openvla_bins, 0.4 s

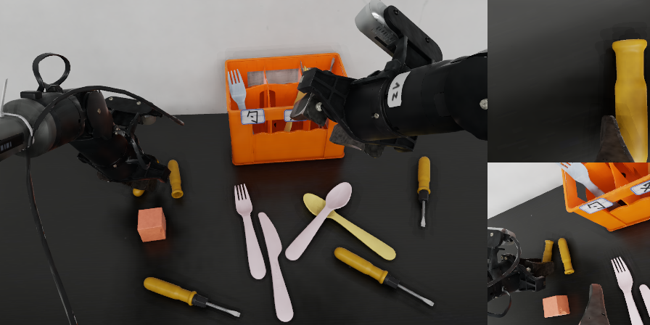R 89 -49 490, -43 2 90, 83 41 38, 54. L -169 30 694, 15 40 90, 94 21 -25, 32. Camera 557, -4 -66 -75

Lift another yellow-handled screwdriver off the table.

127 131 128 126 128 129 140 137 136 73 127 186 205 97
